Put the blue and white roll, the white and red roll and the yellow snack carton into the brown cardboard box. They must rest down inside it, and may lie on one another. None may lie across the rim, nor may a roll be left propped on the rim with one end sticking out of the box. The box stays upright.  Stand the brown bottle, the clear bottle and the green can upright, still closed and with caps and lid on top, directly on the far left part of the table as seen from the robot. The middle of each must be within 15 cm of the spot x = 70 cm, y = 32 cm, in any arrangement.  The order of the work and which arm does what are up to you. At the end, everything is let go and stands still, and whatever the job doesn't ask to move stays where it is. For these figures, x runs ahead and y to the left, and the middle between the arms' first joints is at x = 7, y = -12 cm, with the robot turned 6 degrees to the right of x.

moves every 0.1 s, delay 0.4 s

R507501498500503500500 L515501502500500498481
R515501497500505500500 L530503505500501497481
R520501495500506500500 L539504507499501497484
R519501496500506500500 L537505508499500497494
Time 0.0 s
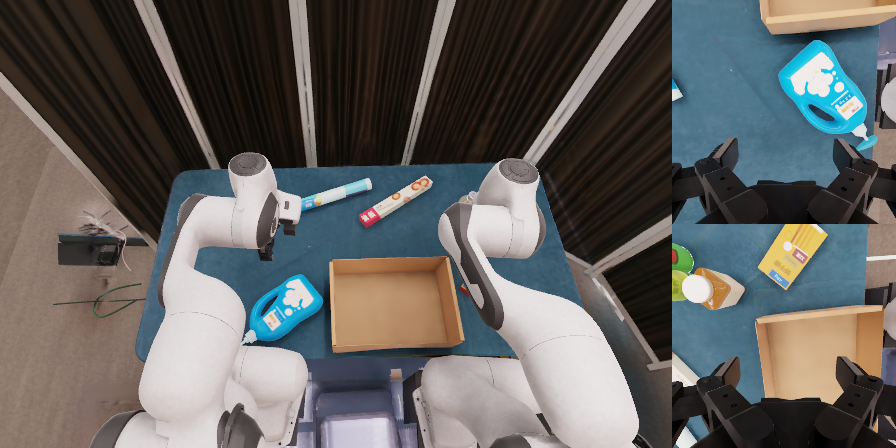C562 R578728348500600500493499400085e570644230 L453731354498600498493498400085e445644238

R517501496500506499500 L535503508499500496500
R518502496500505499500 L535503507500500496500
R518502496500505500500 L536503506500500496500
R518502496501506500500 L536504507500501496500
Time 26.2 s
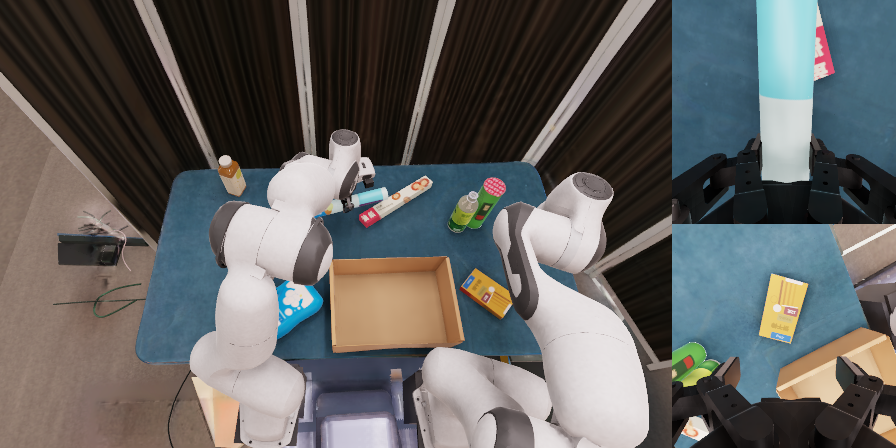C562 R611730341500600500455500411085e565643232 L503778408500600499526499403036e467652316

L513490469500503500490
L513489469500503500490
L512489470
L512490469501502500490
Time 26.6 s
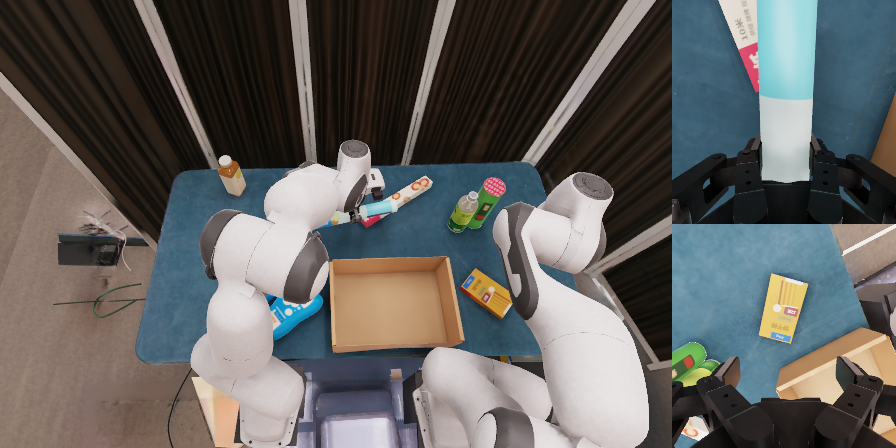C562 R611730341500600500455500411085e565643232 L509774397500600499522499402036e466647308

L513490469501503500490
L513491469501503500490
L513492470500503500490
L513494469500503500490
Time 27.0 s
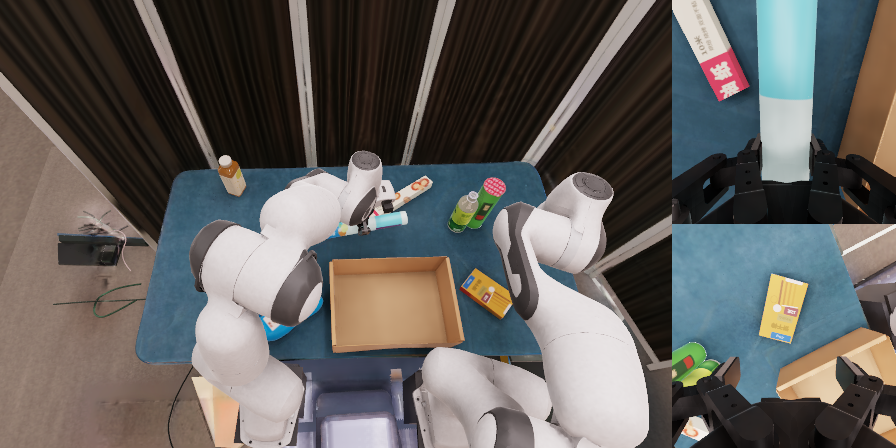C562 R611730341500600500455500411085e565643232 L515769383500600499518499402036e464642298

L513494468500503500490
L514495468500503500490
L514496468500503500490
L514497468500503500490
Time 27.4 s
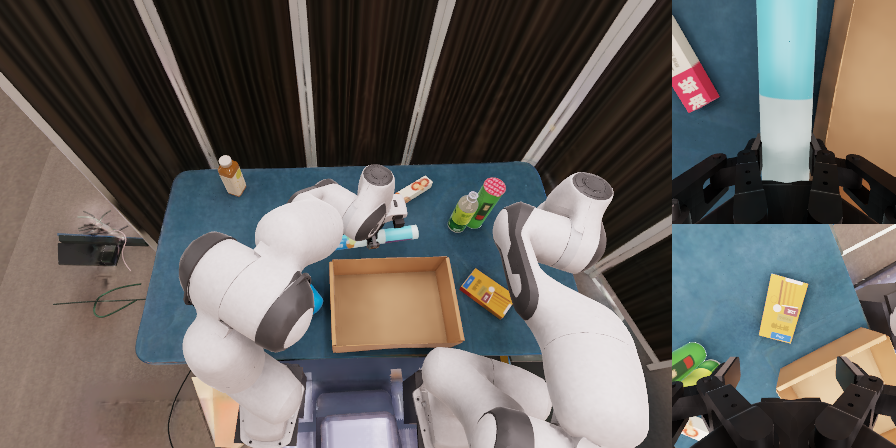C562 R611730341500600500455500411085e565643232 L521766371500600500514500401036e461640291

L514499468500503500490
L514500468500503500490
L514502469500503499490
L513509471501503499490
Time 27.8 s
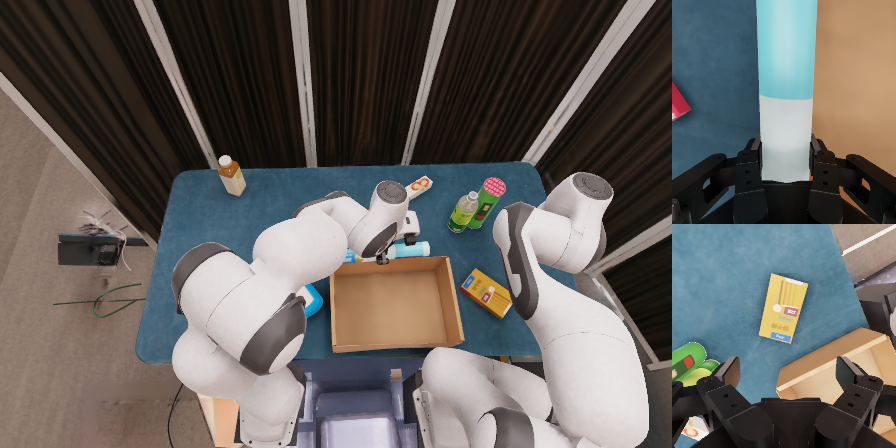C562 R611730341500600500455500411085e565643232 L528764356499600499508500400036e460638284

L511517474501503499490
L507528485
L505535495
L503537500
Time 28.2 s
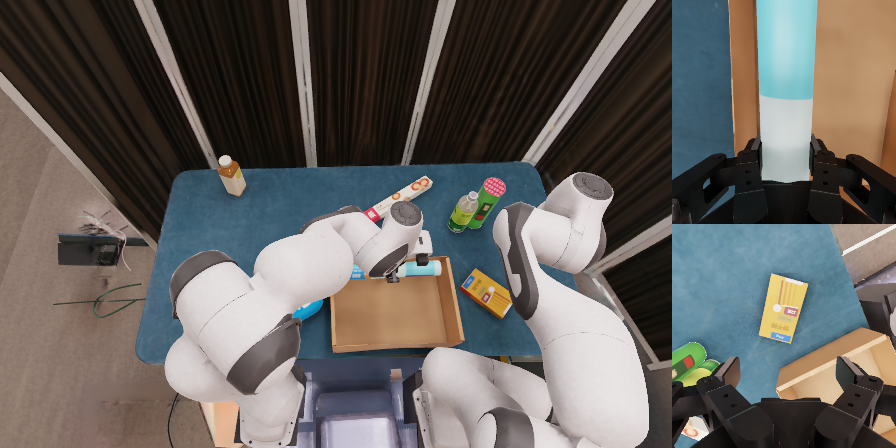C562 R611730341500600500455500411085e565643232 L534765343500600500503500400036e460637281

L502535500
L502530500
L501525502
L501521502
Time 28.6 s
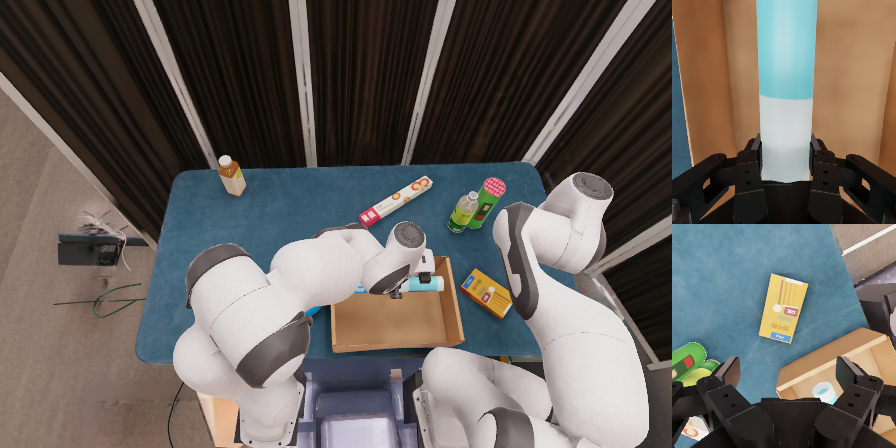C562 R611730341500600500455500411085e565643232 L536776338500600500502500400036e464639284

L501513502
L502511502
L502510502
L502509501
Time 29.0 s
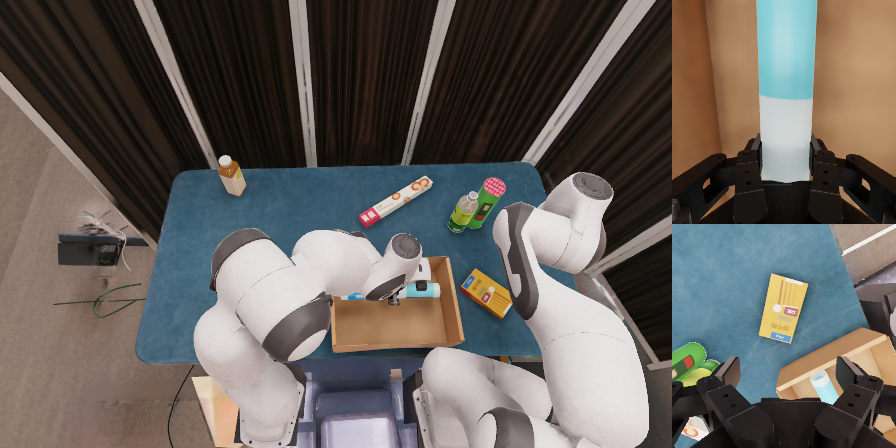C562 R611730341500600500455500411085e565643232 L536788338500600500502500400036e470642292

L502507501
L502506501
L501508502
L501509501
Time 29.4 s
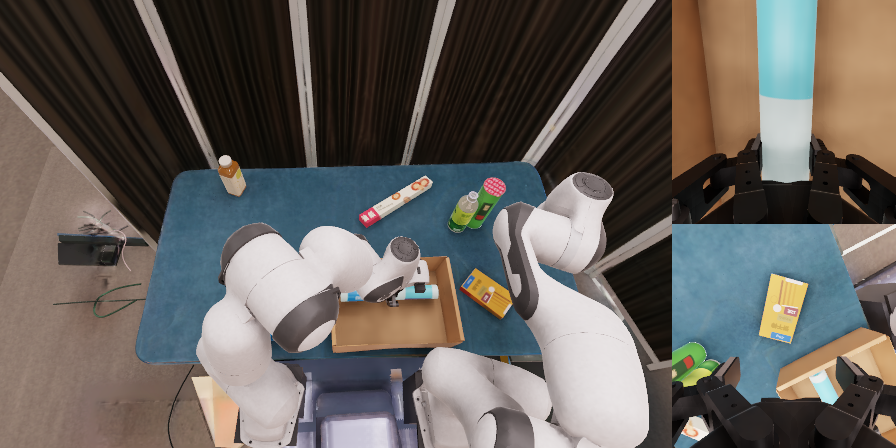C562 R611730341500600500455500411085e565643232 L536792338500600500502500400036e473644295

L502507501
L502505501
L502503501500500500520
L501502502500500500520
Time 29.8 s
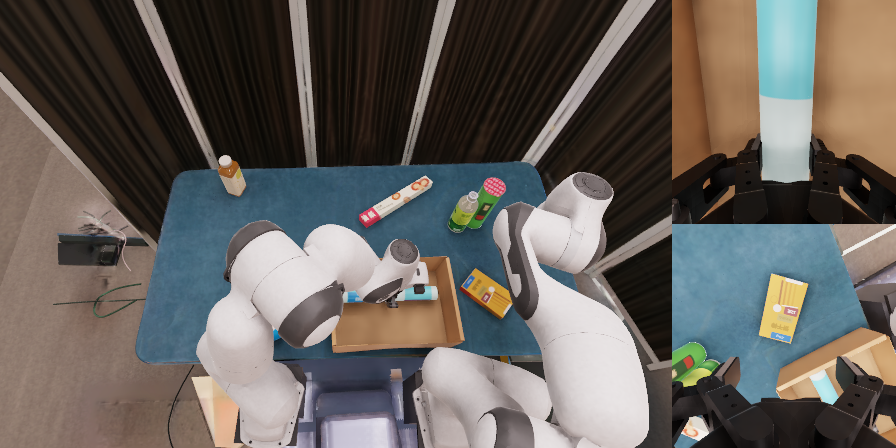C562 R611730341500600500455500411085e565643232 L536795338500600500502500400036e475645297

L501501501500500500520
L501501501500500500513
hold
hold
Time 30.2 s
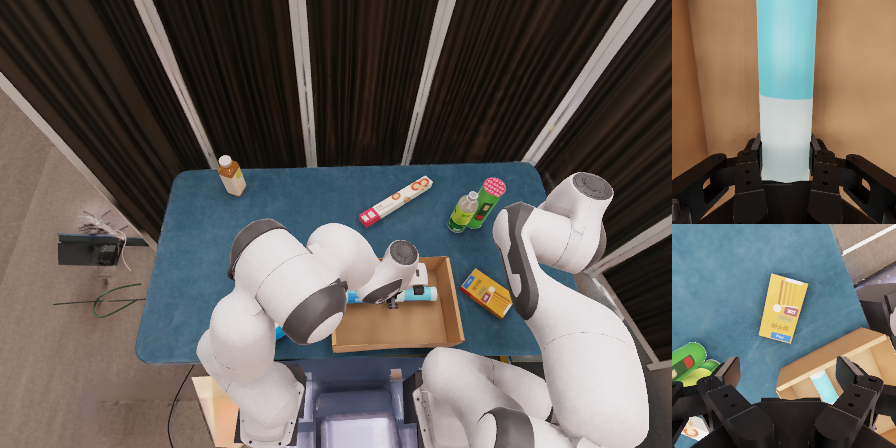C562 R611730341500600500455500411085e565643232 L536797338500600500502500400039e476646298

hold
hold
hold
hold
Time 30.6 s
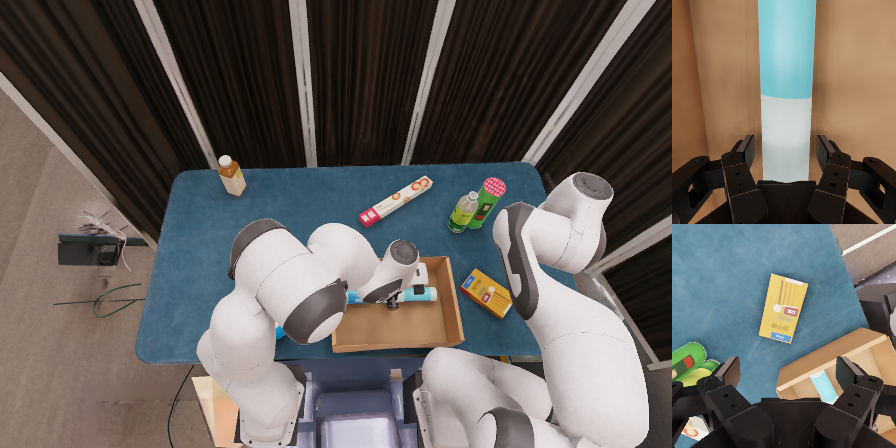C562 R611730341500600500455500411085e565643232 L536797338500600500502500400056e476646298

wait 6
L500476500
L500451500
L501443502
L502456502
L510476509499500498500
L515476514499501496500
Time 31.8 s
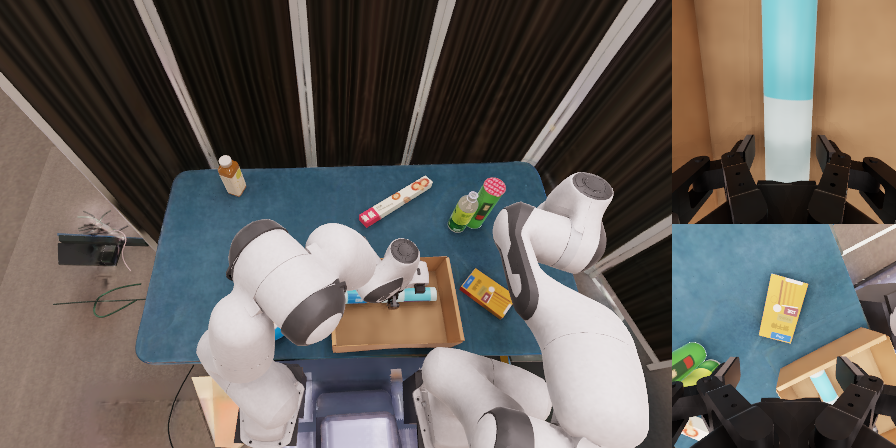C562 R611730341500600500455500411085e565643232 L537789339500600500502500400056e473644295

L518475518499502495500
L519478519499501495500
L521483520499501495500
L522486521499502495500
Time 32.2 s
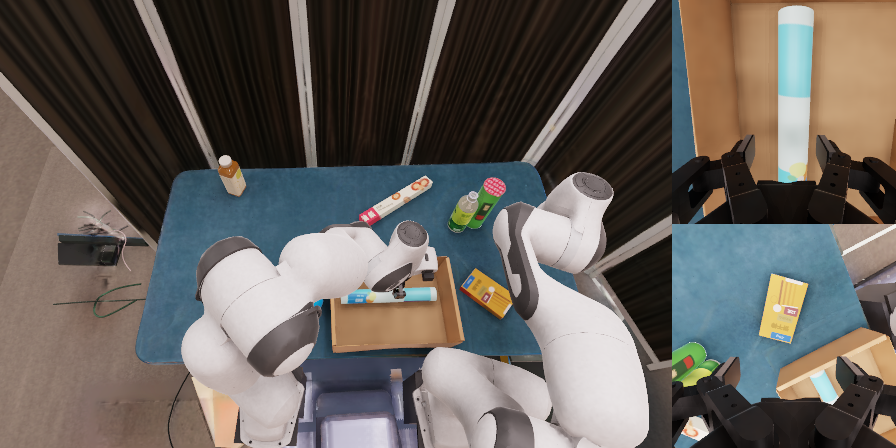C562 R611730341500600500455500411085e565643232 L541774344503600501502501400056e466639287

L523486521498502495500
L523486522498501495500
L523487522499501495500
L524487522499501495500
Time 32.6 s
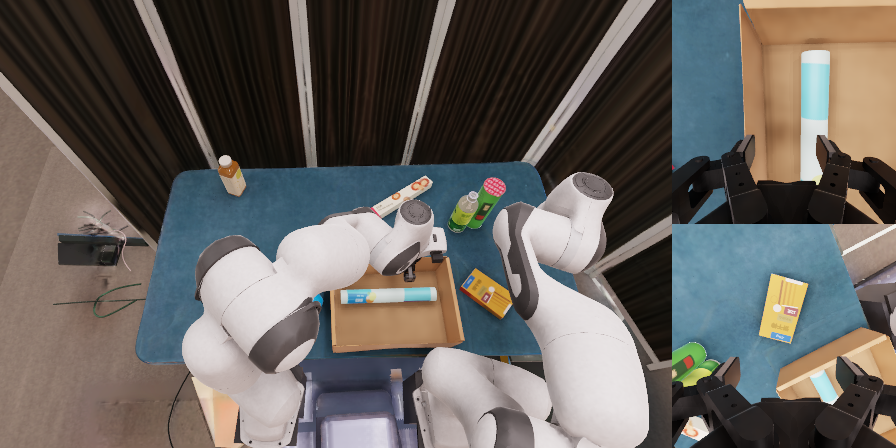C562 R611730341500600500455500411085e565643232 L549765352511599501500501400056e466640289

L524487521499501496500
L524487523499502496500
L524487523499502495500
L524488522498501494500
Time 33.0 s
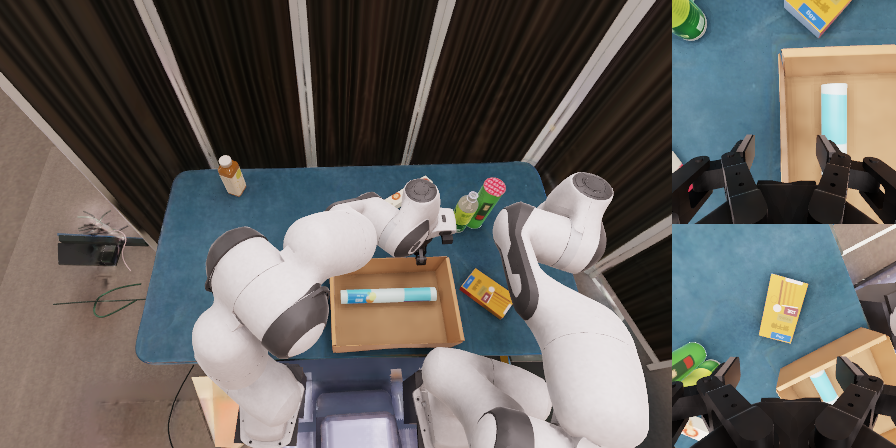C562 R611730341500600500455500411085e565643232 L557760361517599500499501400056e469642293

L524488522498501494500
L525487522499502495500
L525487522499502495500
L525487522499502495500
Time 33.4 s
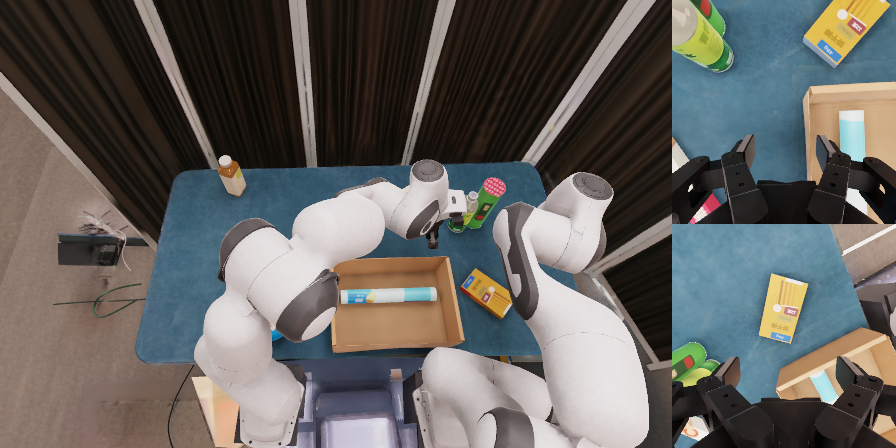C562 R611730341500600500455500411085e565643232 L567755372524597500498501400056e473645299

L524487523498502494500
L524487522498501495500
L525486522499502495500
L526486522499502495500
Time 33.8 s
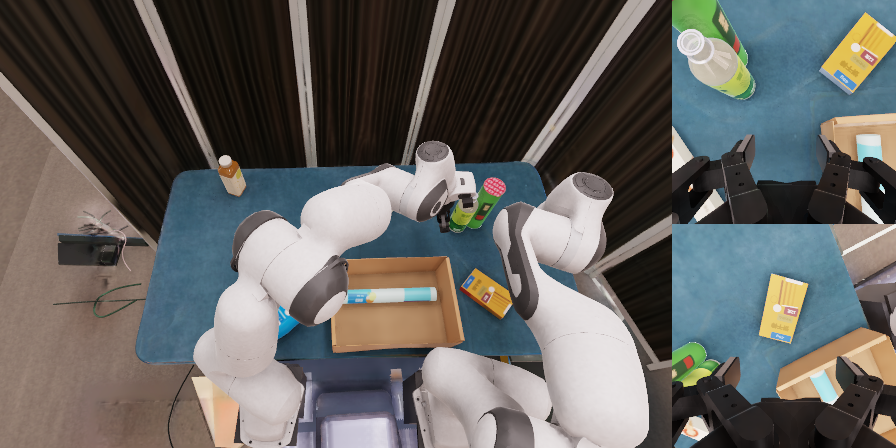C562 R611730341500600500455500411085e565643232 L578750383532595499496501400056e477650307

L525487522499502494500
L514492513499501496500
L513494510499501497500
L515494510499501497500
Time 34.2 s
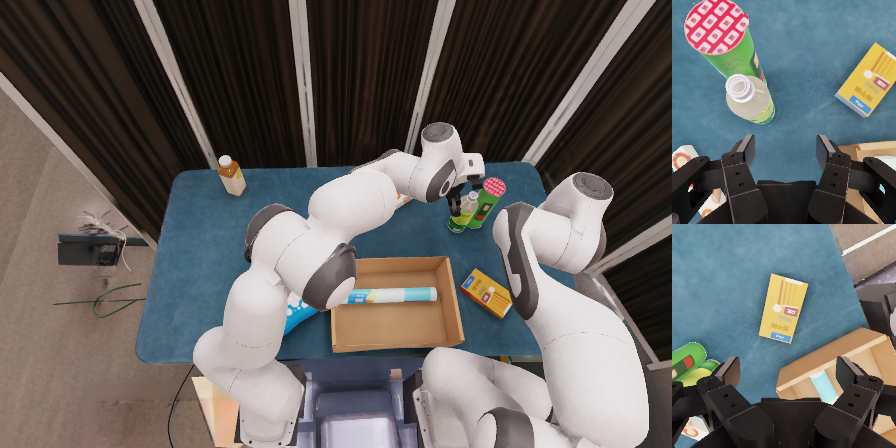C562 R611730341500600500455500411085e565643232 L586745392538593498495500400056e480655313

L518493515499501496500
L510498509499501498500
L505503502499501498500
L504505500
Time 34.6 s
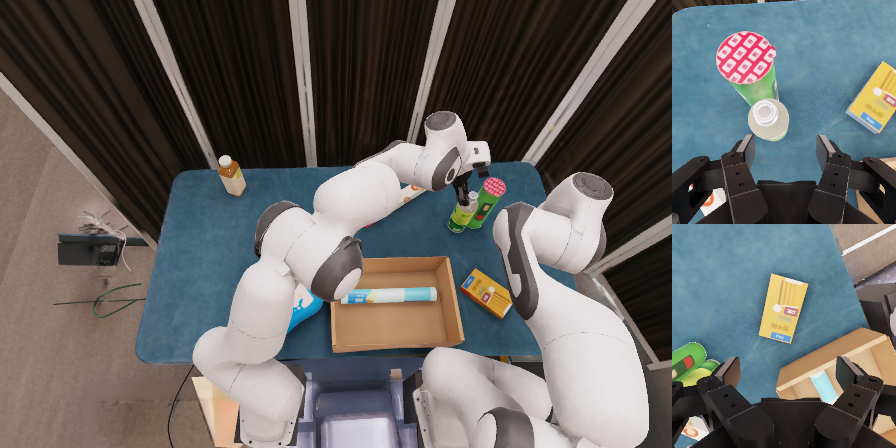C562 R611730341500600500455500411085e565643232 L592743399543590498494501400056e483660318

L505508502
L505507503
L504503502
L504502501500501499500
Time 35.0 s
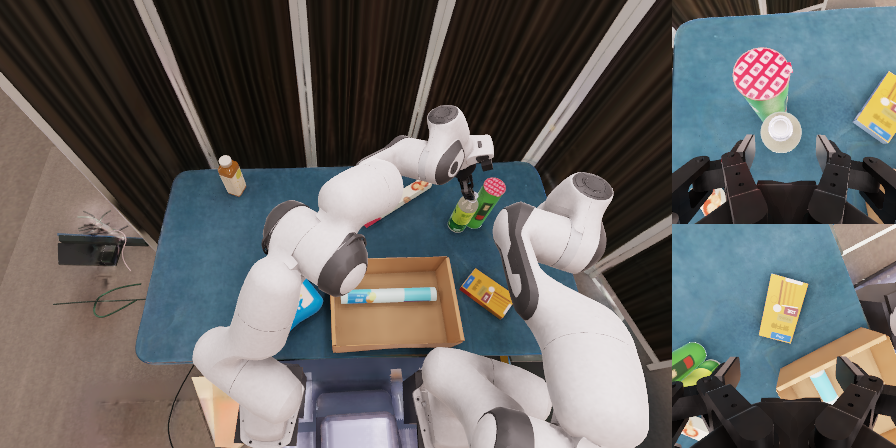C562 R611730341500600500455500411085e565643232 L596744403545589497493500400056e486665321

L503504501
L503504501
L502502500
L501499499
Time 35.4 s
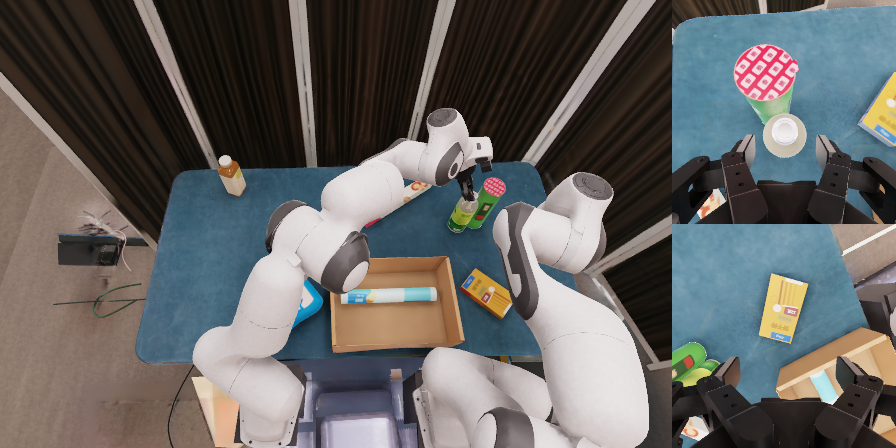C562 R611730341500600500455500411085e565643232 L597746404545589497493500400056e487667323

L501498499
L501498499
L501498499
L501498499
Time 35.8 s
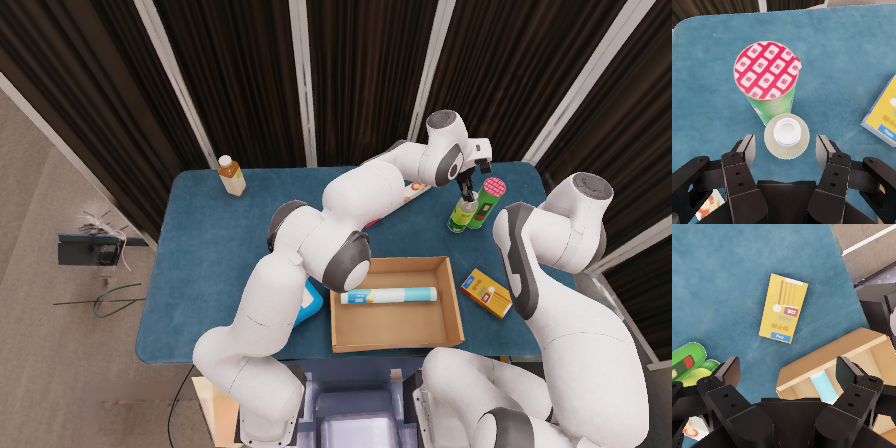C562 R611730341500600500455500411085e565643232 L598748404546589497493500400056e487668324

L501498499
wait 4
L504508498
L508517497
L510520498
L510517501
L506507502
L504504502
L502503501500500500460
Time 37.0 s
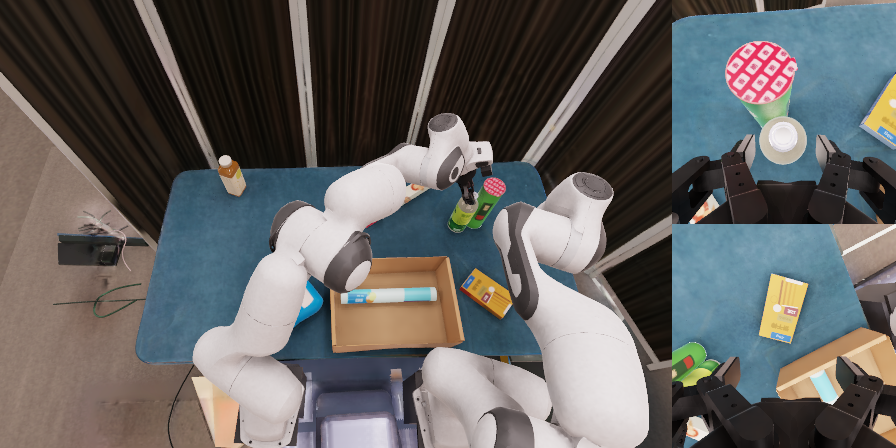C562 R611730341500600500455500411085e565643232 L600752403546589496492499400056e488670324

L501502501500500500460
L500501501500500500460
L501500501500500500460
L501501500500500500467
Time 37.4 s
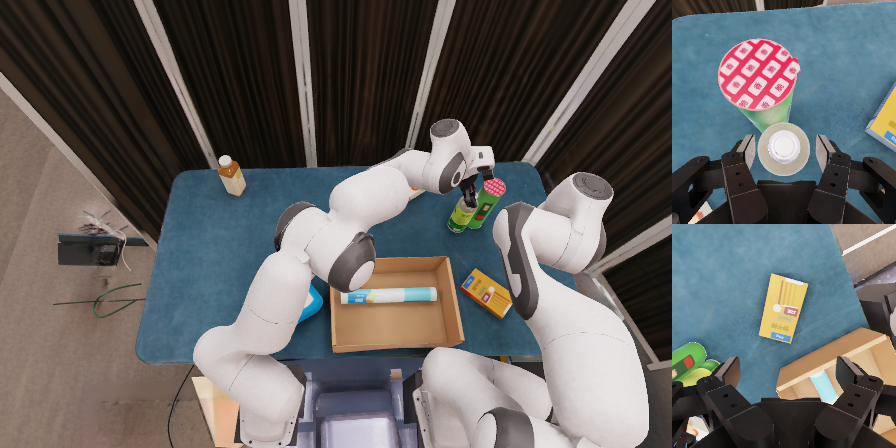C562 R611730341500600500455500411085e565643232 L602755403546589496492499400052e490672325

L501501500500500500472
L500501500500500500472
L500501500500500500472
hold
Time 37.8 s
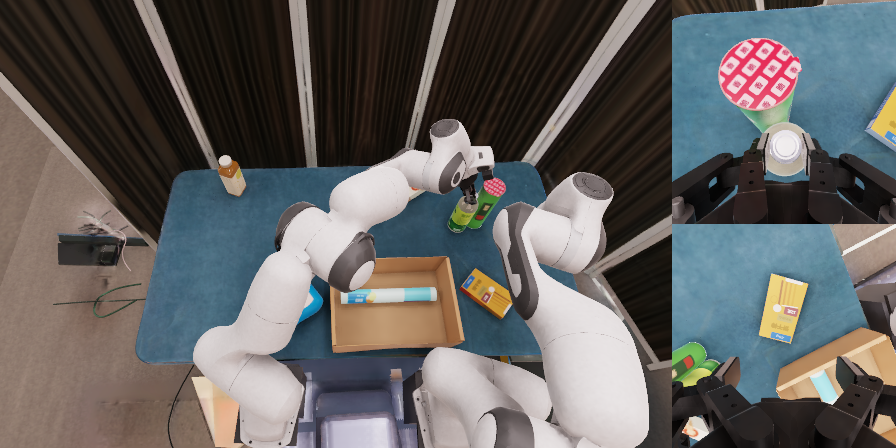C562 R611730341500600500455500411085e565643232 L602755403546588496492500400028e490673325

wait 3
L500476500
L500451500
L500455500
L498477500
L499505501
L501504502
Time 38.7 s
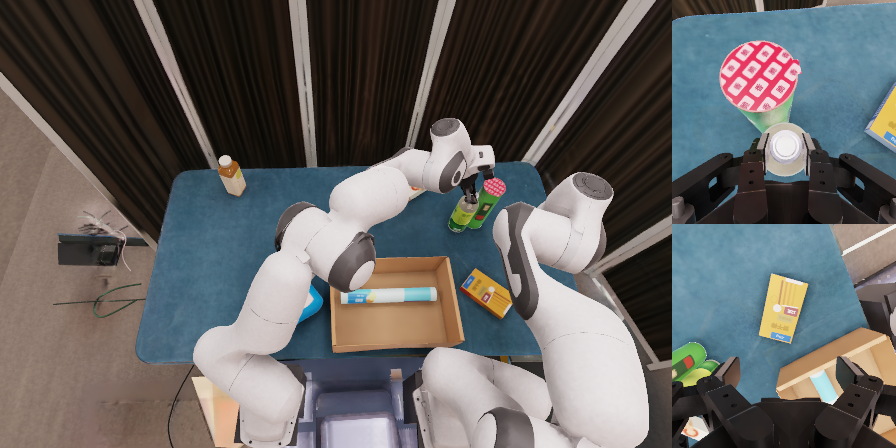C562 R611730341500600500455500411085e565643232 L602749404547588496492499400028e490672325

L501491501
L500489500
L499498499
L500503501
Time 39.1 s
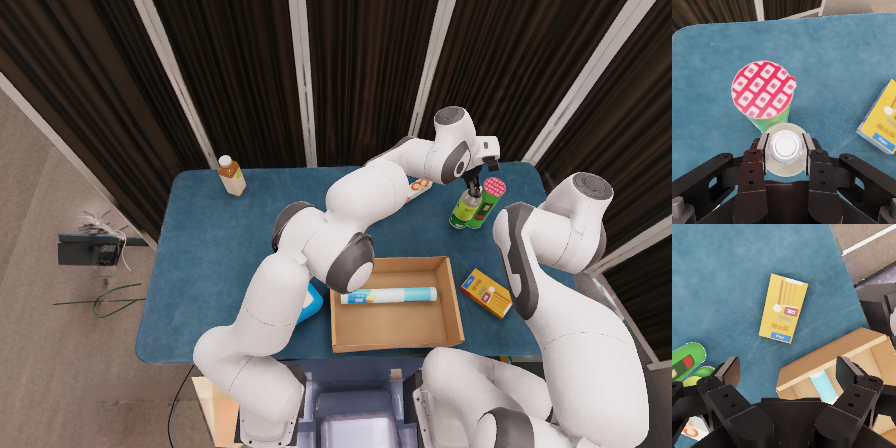C562 R611730341500600500455500411085e565643232 L602746403546589495492499400028e489670324

hold
L501497501
L500498500
hold
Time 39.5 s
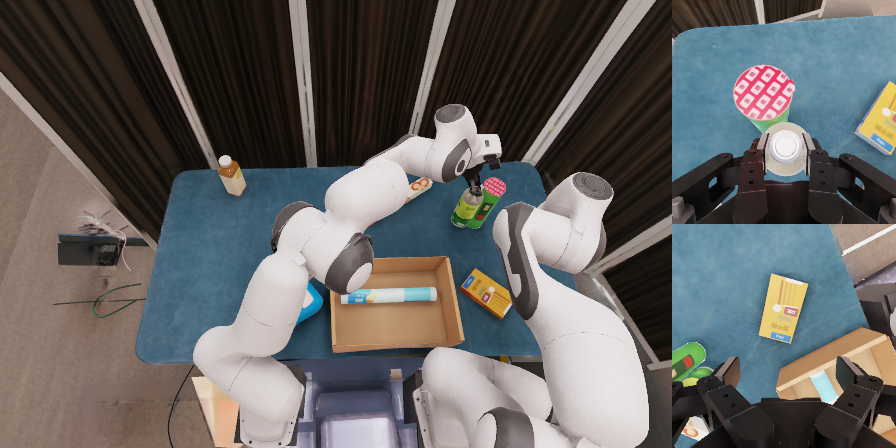C562 R611730341500600500455500411085e565643232 L602744403546589496492499400028e489669323

hold
hold
hold
hold
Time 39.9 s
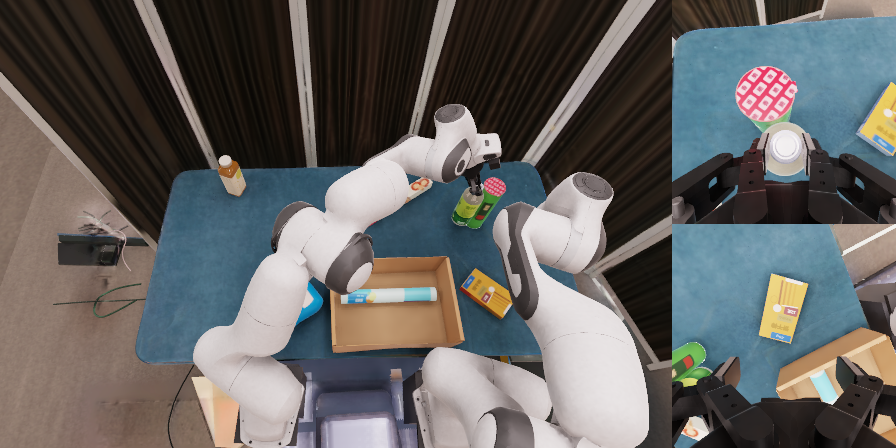C562 R611730341500600500455500411085e565643232 L602743404546588496492500400028e489669323

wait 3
L485499502
L470498504500499500490
L460497505
L462498503
L468499502500499499490
L468499503
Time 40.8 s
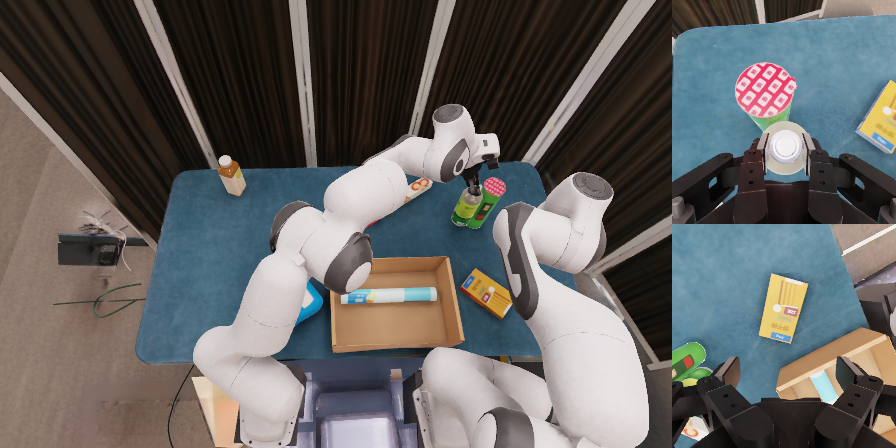C562 R611730341500600500455500411085e565643232 L597743404546588496493499400028e486667322

L465498504501499500490
L464497504
L466498503500499500490
L467498503
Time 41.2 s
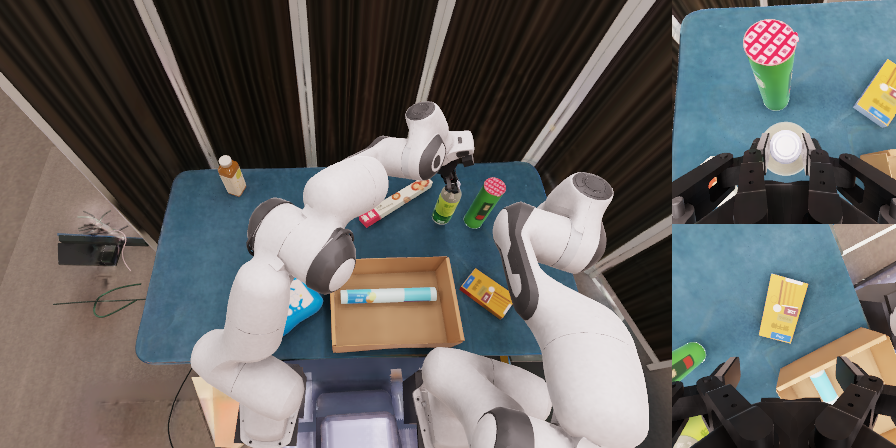C562 R611730341500600500455500411085e565643232 L581742406547588497494499400028e478658319

L466499504500499499490
L466498504
L465498503500499500490
L466498503
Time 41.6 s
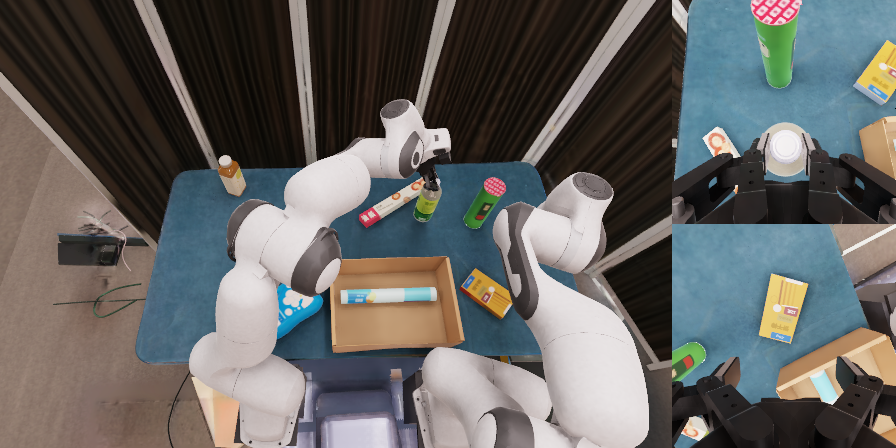C562 R611730341500600500455500411085e565643232 L568741407546589498495500400028e472653316

L466498503500499500490
L465499504
L465500504500499500490
L466499504
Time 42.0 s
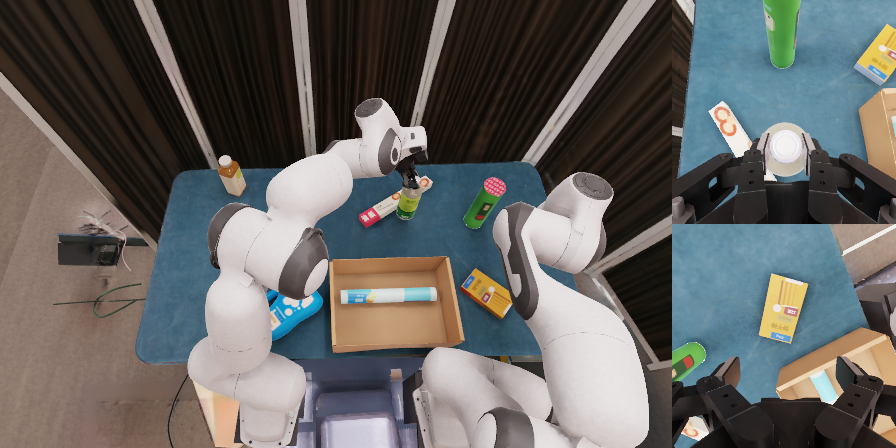C562 R611730341500600500455500411085e565643232 L552740409547588498497500400028e465649312

L466499504
L466499503500499500490
L466499503
L466499503500499500490
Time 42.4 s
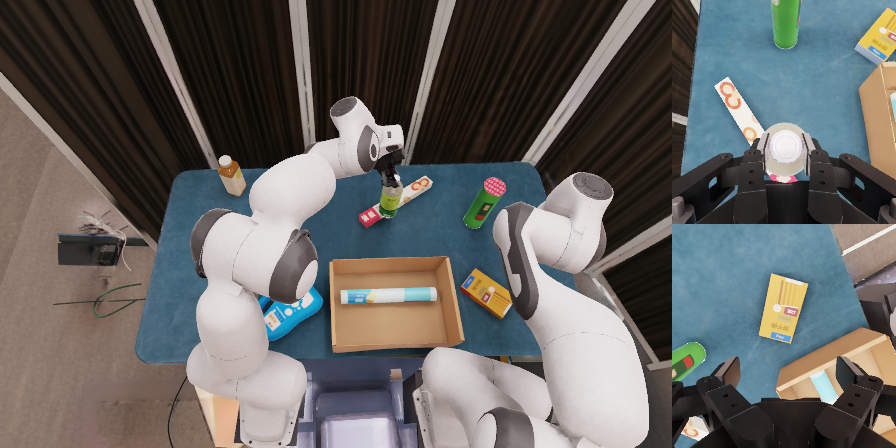C562 R611730341500600500455500411085e565643232 L537740410547588499499500400028e461646308

L466499504
L465500505500499500490
L466500504
L466500503500499500490
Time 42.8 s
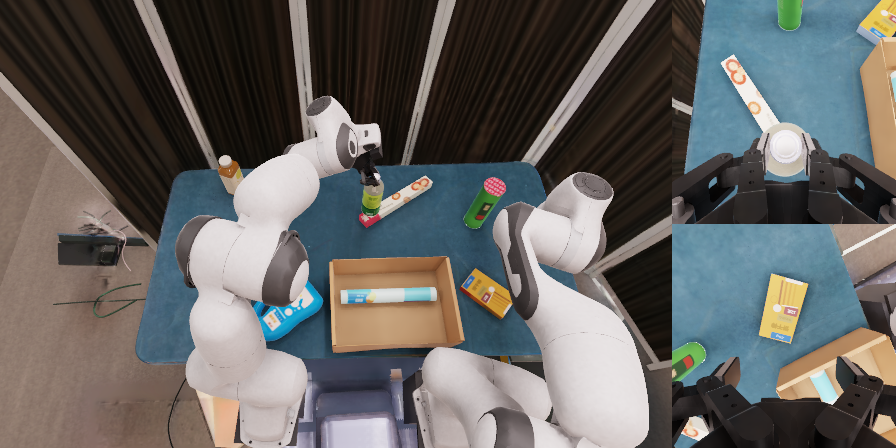C562 R611730341500600500455500411085e565643232 L522740412547588500500500400028e457644305

L466500503
L466500504
L466500505499499499490
L466500505
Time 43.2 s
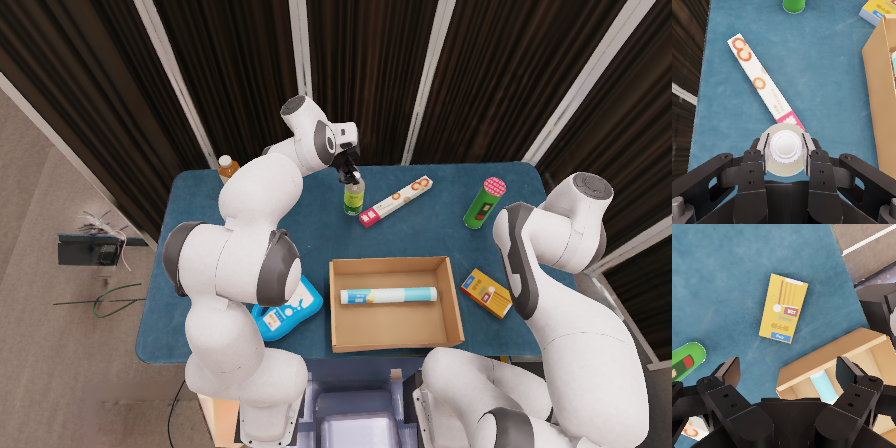C562 R611730341500600500455500411085e565643232 L507740413546589501502500400028e454643304

L466501504
L466500504500499500490
L466500504
L466500504
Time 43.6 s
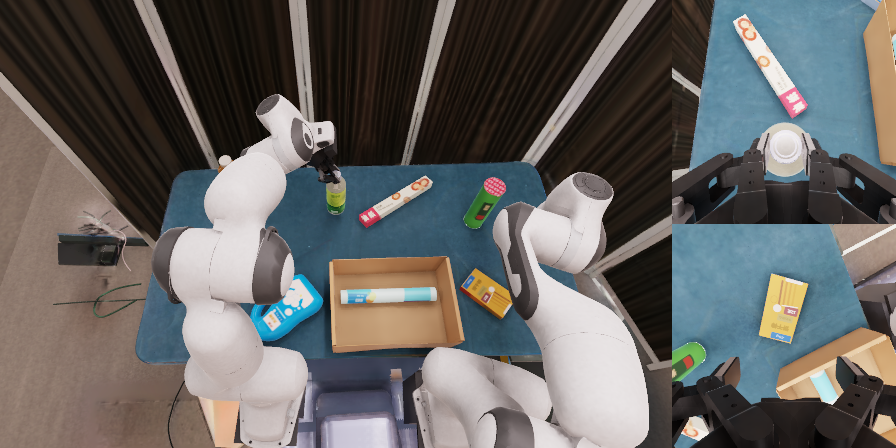C562 R611730341500600500455500411085e565643232 L494741415547588501503500400028e451642303

L466501504500499500490
L466501505
L465502505
L465502506499500501490
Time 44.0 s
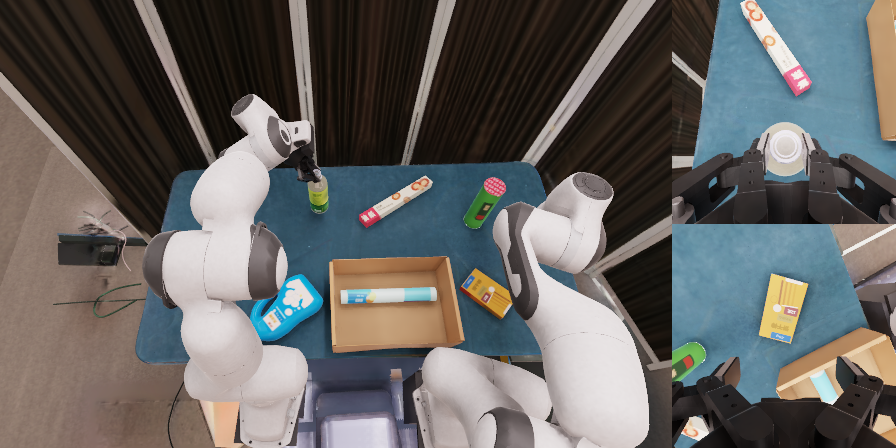C562 R611730341500600500455500411085e565643232 L479741416547588502505500400028e448642303

L465502506
L466501506499499500490
L466501505
L465502506
